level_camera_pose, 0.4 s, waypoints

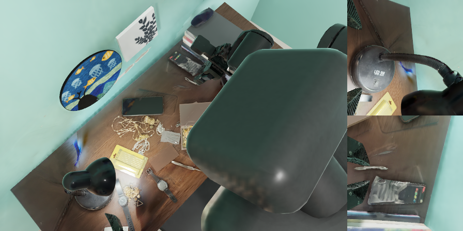R 99 961 453, -36 91 19, 48 1 88, 29. L -267 908 -83, -48 57 67, 81 0 58, 95. Camera 1018, 0 96 28, 100 0 0
R525740363464591519548501588029 L433727229452557567581500558095

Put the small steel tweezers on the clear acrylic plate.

R523745360469593517549500587028
